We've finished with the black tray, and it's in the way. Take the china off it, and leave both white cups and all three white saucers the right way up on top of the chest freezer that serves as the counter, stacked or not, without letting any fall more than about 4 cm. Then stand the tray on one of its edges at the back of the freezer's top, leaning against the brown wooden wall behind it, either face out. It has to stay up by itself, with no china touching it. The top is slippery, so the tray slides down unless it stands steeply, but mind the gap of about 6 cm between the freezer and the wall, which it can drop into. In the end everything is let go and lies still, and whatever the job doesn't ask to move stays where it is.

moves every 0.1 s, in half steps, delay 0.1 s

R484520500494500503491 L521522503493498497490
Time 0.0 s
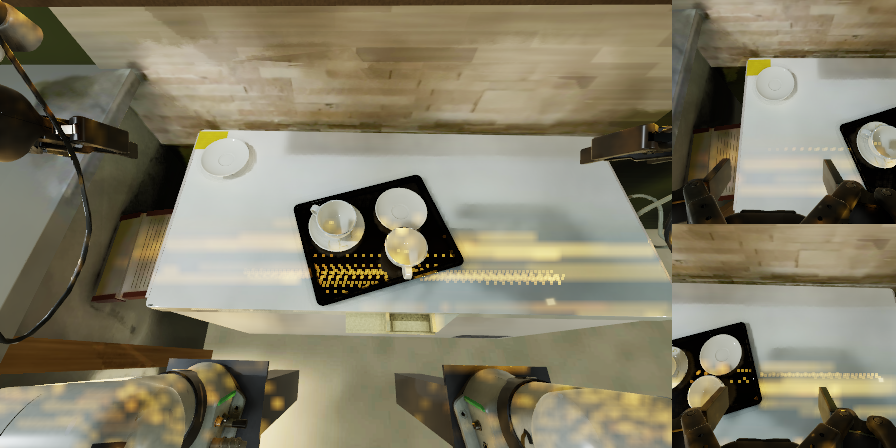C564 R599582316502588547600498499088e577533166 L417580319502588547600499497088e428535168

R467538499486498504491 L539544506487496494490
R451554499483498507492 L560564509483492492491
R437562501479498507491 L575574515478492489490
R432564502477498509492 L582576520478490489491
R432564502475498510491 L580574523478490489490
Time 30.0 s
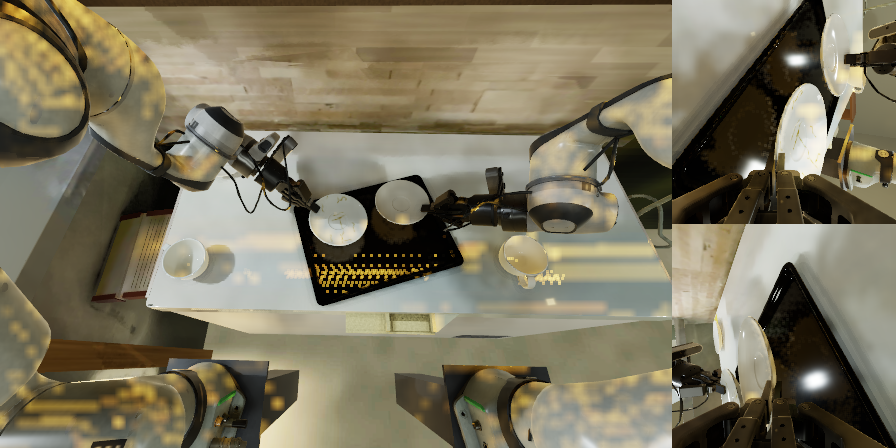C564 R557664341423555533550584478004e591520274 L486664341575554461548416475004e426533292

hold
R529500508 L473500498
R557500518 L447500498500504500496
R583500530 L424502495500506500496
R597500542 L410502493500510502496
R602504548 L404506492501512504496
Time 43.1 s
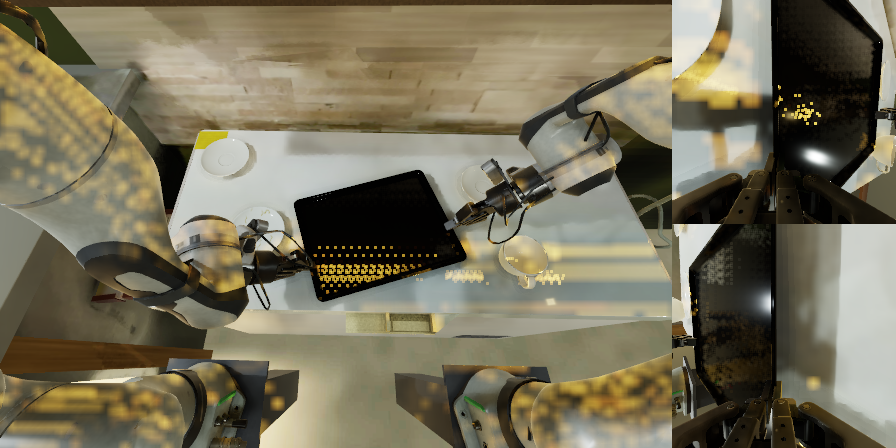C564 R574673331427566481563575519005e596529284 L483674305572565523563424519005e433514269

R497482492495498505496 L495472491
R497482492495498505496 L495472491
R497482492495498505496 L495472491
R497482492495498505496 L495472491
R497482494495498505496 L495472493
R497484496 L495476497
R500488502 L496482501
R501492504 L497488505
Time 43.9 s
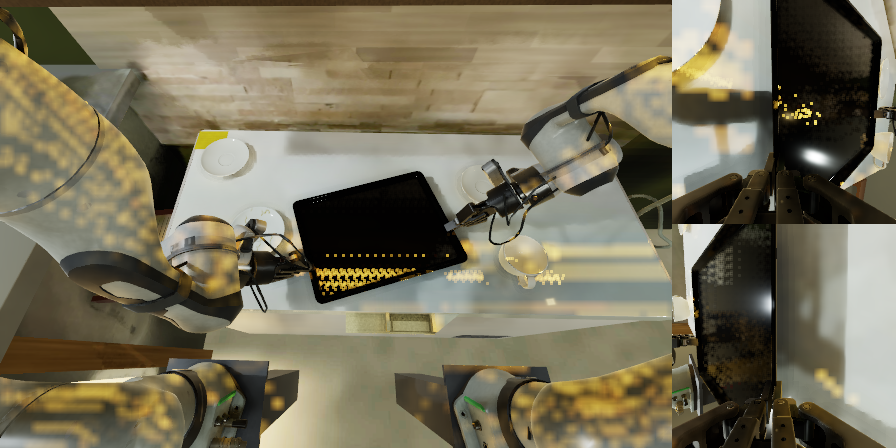C564 R574671330426564479562577518005e596529283 L483671303573565521562424520005e433513266

R503494504 L497492505
R503496504 L499494506
R505498503 L499494506
R505498503 L499496506
R505498503 L499496506
R505498503 L499496506
R505498503 L499496506
R505498503 L499496506
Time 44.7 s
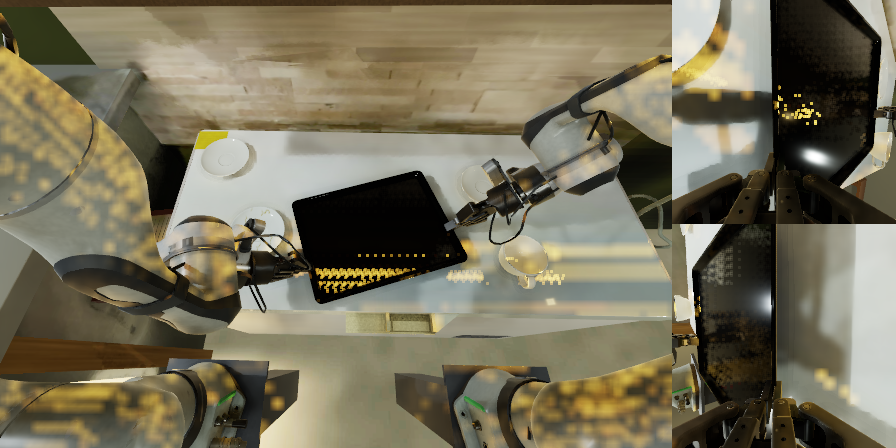C564 R574671330426564479561577518005e596528283 L483671303573565521562424520005e433512264

R505498503 L499496506
R505498505 L499496506
R505500505 L501496504
R505502503 L501498504
R505504503
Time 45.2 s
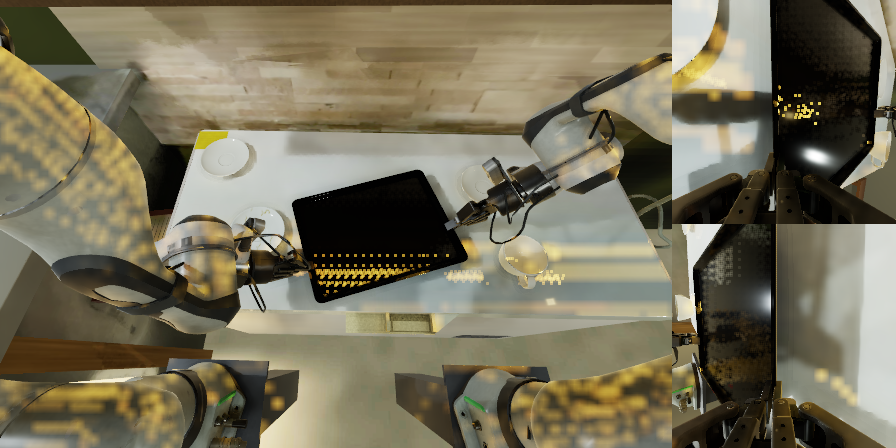C564 R574670330426564479561577518005e597528283 L483670304573565521562424519005e433512264

R504504501
R504504501
R506494511514506502495 L498488527516506502495
R509484519529510506495 L495478551529512506495
R511476533542514508495 L495470578542514508495
R512472541548518509495 L496466594546516509495
R509478533539516506495 L496476580538512509495
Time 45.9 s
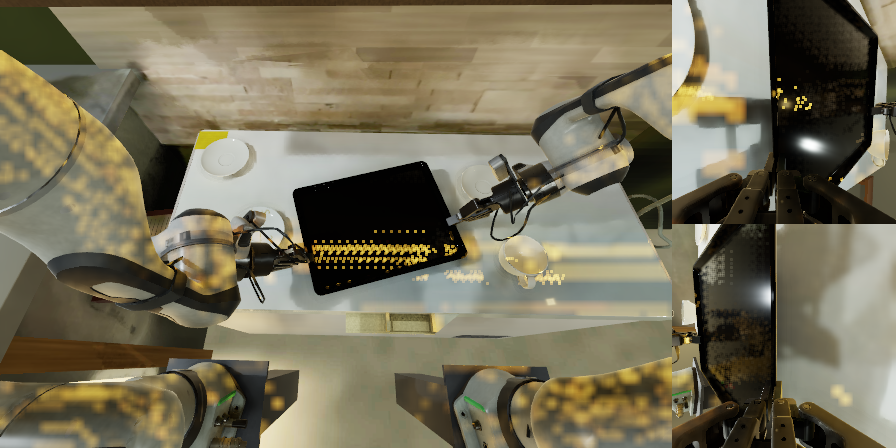C564 R574667333423563487559577524005e598526281 L483667310573563525564423506005e432511262

R508482537537516503495 L494482582536510509495
R506486544537516503495 L493486588534508509495
R505490548537516503495 L493488588534508509495
R506492554536516501495 L494490596534508509495
R508494557536518501495 L497492602533508507495
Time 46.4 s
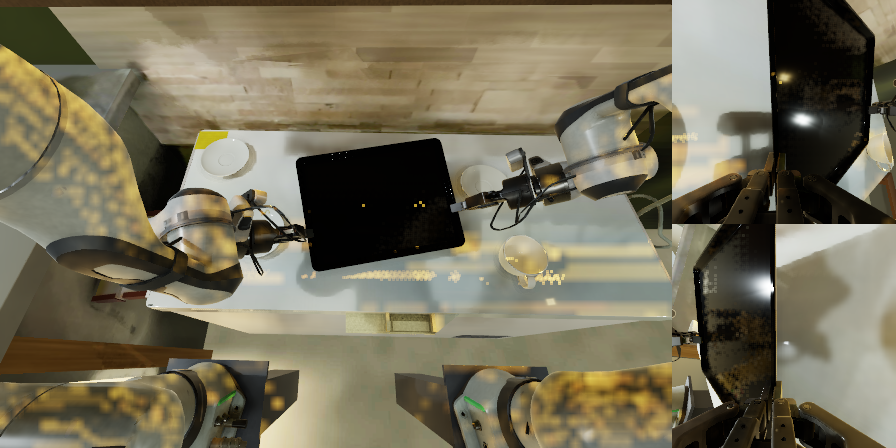C564 R576661341419559506557574536005e600523276 L482661324573560533567427484005e432511261

R509494559536518499495 L499496603533508507495
R509496561534518499495 L500502607531508505495
R511498563534516497496 L502510609531508504495
R511498563532516497496 L503516613529508504495
R512500569532516497496 L503520617529508502495
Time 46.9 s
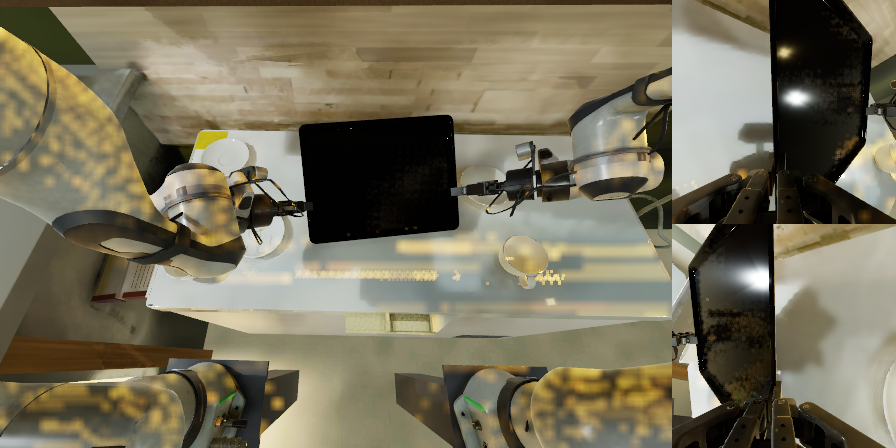C564 R576657351419553524557567547005e601523275 L482654341573555540568435465005e431512263

R511502571532516497496 L503524619528508500495
R509506573530516496496 L501526619526508500495
R507510576530514496496 L501528619526508500495
R505514576528514496496 L499530619524508500495
R505518578528514498496 L501532617524508500495
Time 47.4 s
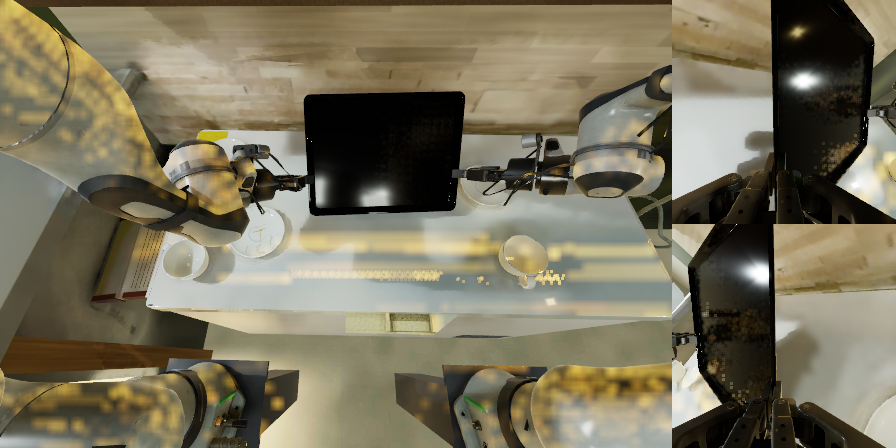C564 R577652363421547539561558554005e602523275 L483650359575547546566443450005e430516271

R504524580528512498496 L499534619524508500495
R504526584528512498496 L499538619524506500495
R503528587528510496496 L499540617524504500495
R502528595528508496496 L497540620526502498495
R499528603528506496496 L497540620526502498495
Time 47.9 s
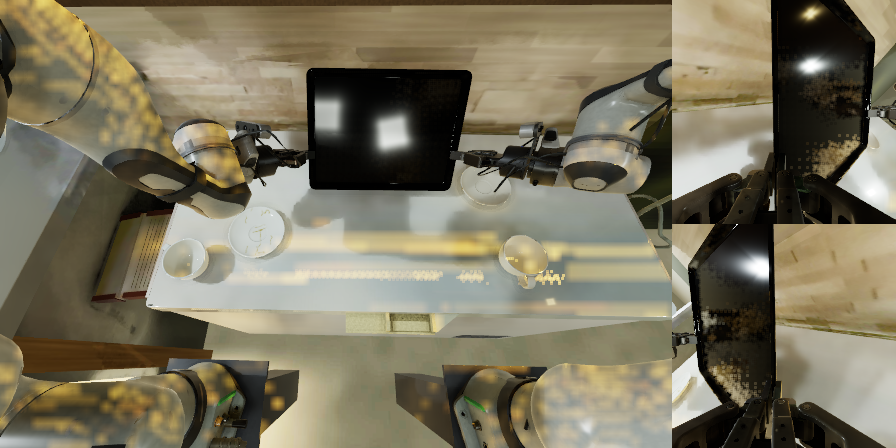C564 R578649375423540550564549559005e603526278 L483648376577540549563452439005e429521279

R500530607530504498496 L496540620526500498495
R498532609530504498496 L496542620526498498495
R498534611530504498496 L497542620528498498495
R500536611530504498496 L497544620526496498495
R499538613530504498496 L497546620526496498495
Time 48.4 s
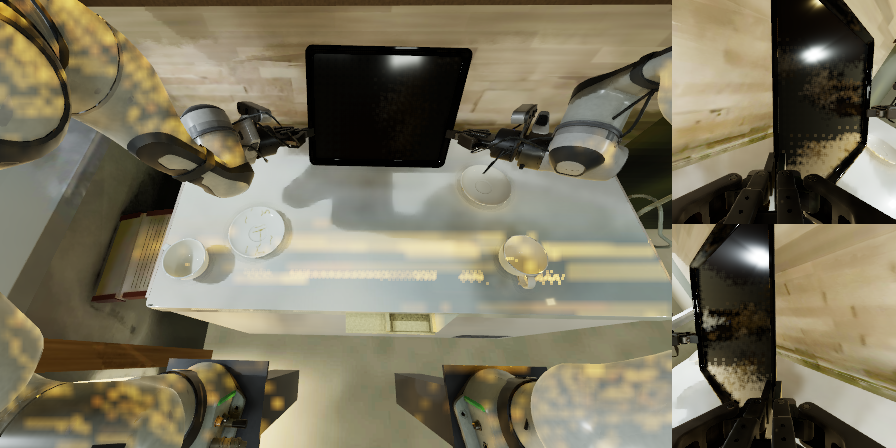C564 R577646394423530557564537567005e605534286 L482645396579530553561464429005e428529289

R499538615530504498496 L496548622526494498495
R499540615530504496496 L496550622526494498495
R497542616528506496496 L496554622526494498495
R496544610526506496496 L495556618524494496495
R496546598524506496496 L494558608522494497495
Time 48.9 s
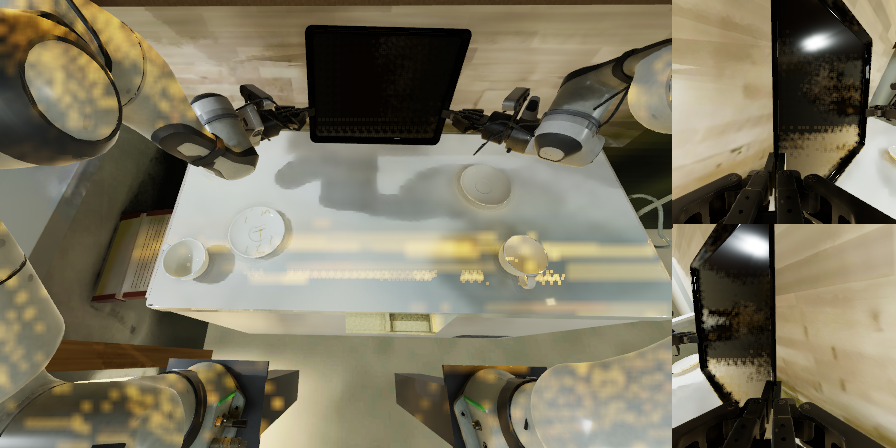C564 R577645413423520561564525572005e607545293 L482643414580521557560477424005e427539297

R496548585520506497496 L494558594518492497495
R497550561514504498496 L496558567512492498495
R498560541508506497496 L497568547506492497495
R498568525504506497496 L497576533502492498495
R498564516501506496496 L498574525500492498495
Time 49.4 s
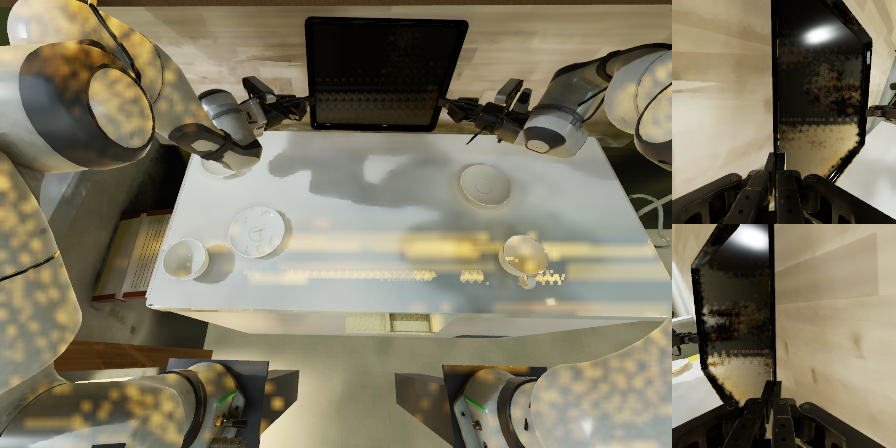C564 R576646424423514563564519574005e608554298 L481644425580515558560483422005e426548303

R498566514499506496496 L497574521498492498495
R498564512499506496496 L497574521498492498495
R498560512499506496496 L497570519498492498495
R498562512499506496496 L497572519498492498495
R498566512497506496496 L497574519496492499495
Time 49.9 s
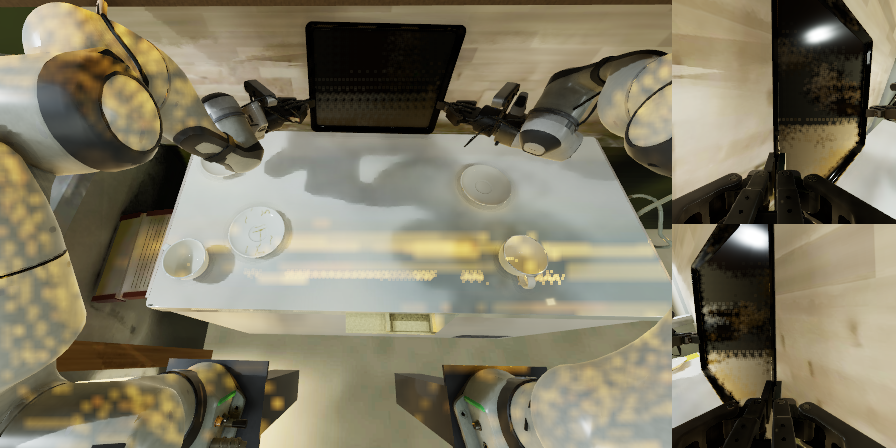C564 R576649424423514563564519574005e608557299 L481647426580515558560483422005e426551304

R498564512497506496496 L497574519496492499495
R498566512497506496496 L497576519496492499495
R498566512495506497496 L497576519494492499495
R500562512495506497496 L497572519496492499495
R499558510497506496495 L498568516496492499495
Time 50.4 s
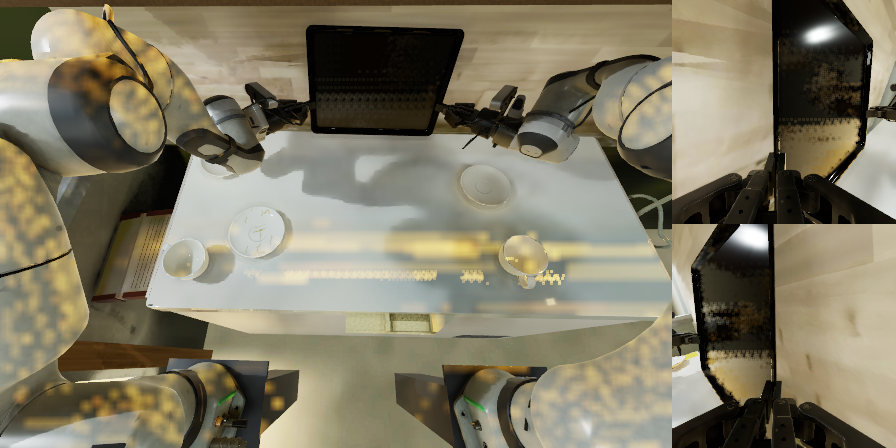C564 R576651425423514563564519574005e608559300 L481650426580516558560483422005e426552305

R499554510497506494496 L498566516496492499495
R499552510497506494495 L498564514496492499495
R499550508497506494495 L498562514496492499495
R499552508497506494496 L498562514496492499495
R499552508497506494495 L498562514496492499495
R499552508497506494495 L498562514496492499495
R499552508497506496495 L498562512496494499495
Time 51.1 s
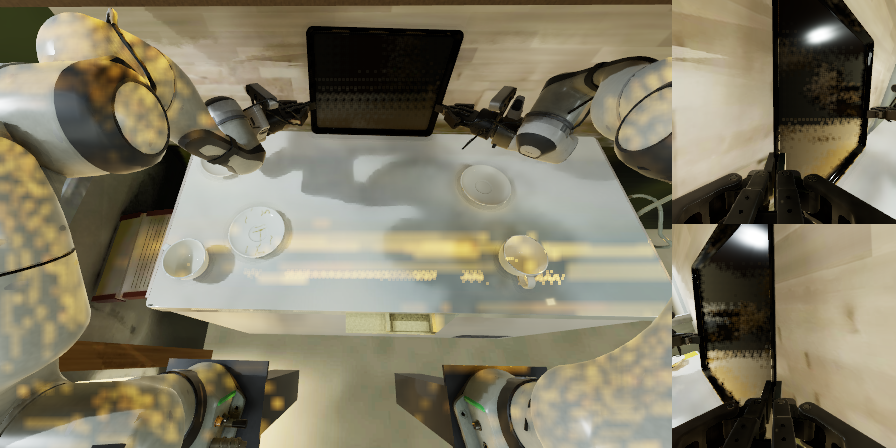C564 R576652425423514563564519574005e608559300 L481651427579515559561482422005e427554306

R499550508497504496495 L497556507496496501495
R497544508 L496544501
R497534508 L496530499
R497530508 L495524497
R497530507 L495524497
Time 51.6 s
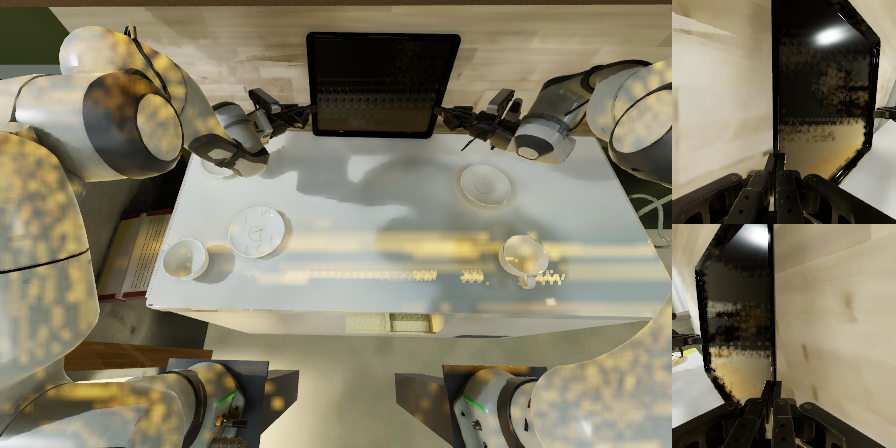C564 R577654425424515563565519574005e608561301 L481655429579515560562481423005e428558307

R497530507 L495524497
R497530507 L495524497
R497530507 L495524497
R497530507 L495524497
R497530507 L497524496
R499530504 L497520496
R498530502 L499520496
R500530502 L499520496
